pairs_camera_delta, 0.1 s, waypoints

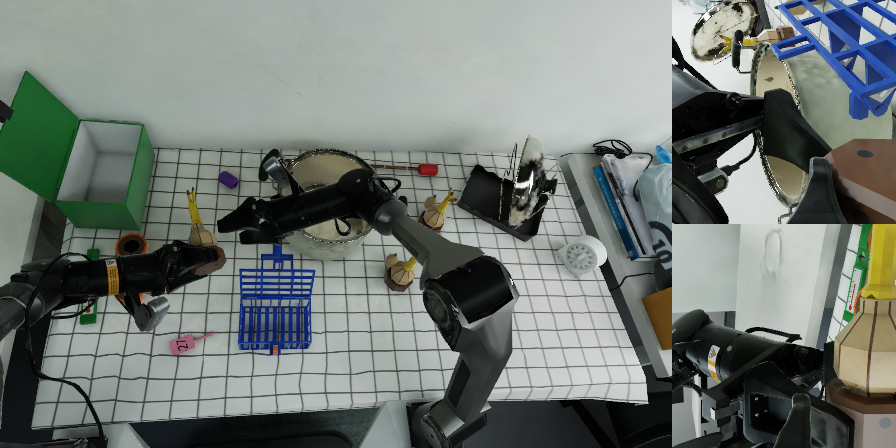R -170 12 726, -95 28 13, 22 29 93, 75. L -223 68 724, 81 -8 59, -49 48 73, 58. Camera 864, 16 -45 -88

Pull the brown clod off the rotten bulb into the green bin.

R: position x=-36 y=+10 z=+6 rotation rx=-0.2 ry=+0.2 rz=+0.4 grip=+1 | L: position x=+0 y=-1 z=-1 rotation rx=+0.0 ry=-0.1 rz=+0.1 grip=-40
